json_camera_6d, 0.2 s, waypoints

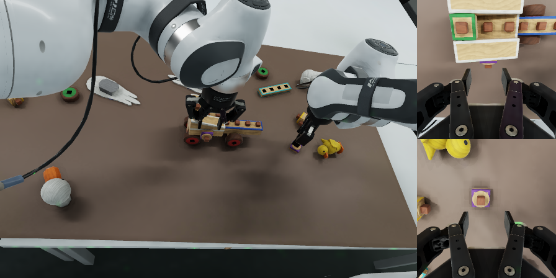R 276 -5 833, -22 54 81, -47 67 -57, 53. L 2 -37 692, -17 52 84, 98 7 16, 48. Camera 714, 16 -52 -84
{"right": {"position": [0.276, -0.005, 0.833], "rotation": [0.854, 0.510, -0.107, -0.472, 0.671, -0.572], "gripper": 0.053}, "left": {"position": [0.002, -0.037, 0.692], "rotation": [-0.024, -0.852, 0.523, 0.985, 0.070, 0.159], "gripper": 0.048}}

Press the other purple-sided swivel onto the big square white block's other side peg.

{"right": {"position": [0.287, 0.004, 0.849], "rotation": [0.842, 0.516, -0.156, -0.513, 0.679, -0.525], "gripper": 0.053}, "left": {"position": [0.005, -0.034, 0.695], "rotation": [-0.027, -0.844, 0.536, 0.986, 0.066, 0.153], "gripper": 0.048}}
